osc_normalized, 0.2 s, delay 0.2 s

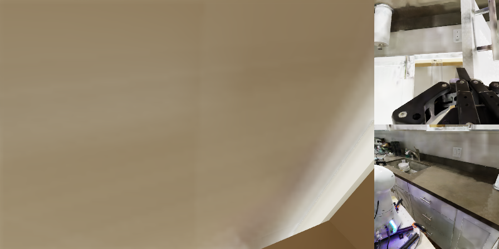R 158 176 614, 83 -9 -54, 9 100 -2, 0. Camera 294 -947 997, 14 81 -58, 99 -17 0

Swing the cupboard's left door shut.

[-0.012, 0.048, -0.001, 0.002, 0.004, -0.010, 0.99]
